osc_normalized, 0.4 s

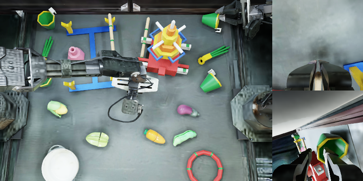R 382 -343 62, 13 88 -45, -30 -40 -87, 21. L 82 -25 32, -7 -2 -100, 13 99 -3, 1. Camera -151 -21 908, 26 0 -97, 0 -100 0

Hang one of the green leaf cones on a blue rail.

[0.002, -0.002, 0.001, 0.000, 0.000, 0.000, 0.43, 0.000, 0.000, 0.000, 0.000, 0.000, 0.000, 0.97]
